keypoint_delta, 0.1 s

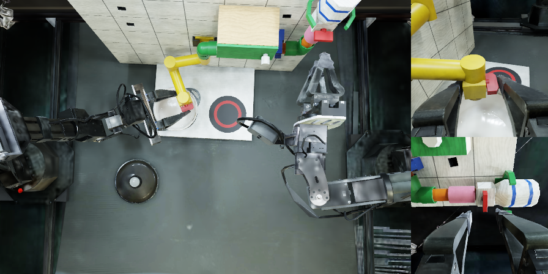R 186 556 173, 4 2 100, 0 -100 2, 29. L -64 843 163, 94 12 32, 32 2 -95, 43. Camera 949, -1 100 9, 100 1 0

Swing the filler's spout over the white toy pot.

R501499501500493500500502500 L479506508492505500526506420
